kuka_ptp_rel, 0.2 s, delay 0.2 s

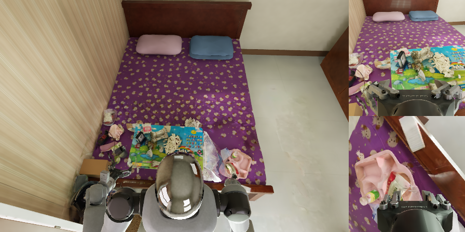R joints -80 74 31 65 136 15 17, 339 -425 76, 48 -19 -86, -61 63 -48, 48. L joints 129 -72 -74 -136 -29 32 31, 294 337 511, 77 -22 -60, -25 -97 4, 102. Camera -157 3 1712, 56 2 -83, 0 -100 -2

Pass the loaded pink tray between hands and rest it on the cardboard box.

R: PTP_REL {A1 -0.66, A2 -1.93, A3 -2.11, A4 -2.76, A5 -3.89, A6 -2.99, A7 -5.78}
R: GRIP(47.7)
